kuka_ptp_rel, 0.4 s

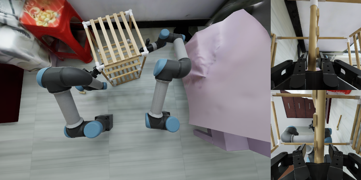R joints -190 -28 52 -23 -34 -90, 648 -74 267, -39 92 0, 0 0 -100, 50. L joints -180 -35 122 -267 -136 -90, 541 256 270, 69 -72 0, 1 0 100, 23. Camera 168 1 1104, 15 -4 -99, -6 -100 3

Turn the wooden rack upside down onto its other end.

R: PTP_REL {A1 0.12, A2 0.35, A3 -1.11, A4 0.75, A5 0.11, A6 0.04}
R: GRIP(50.0)
L: GRIP(0.2)
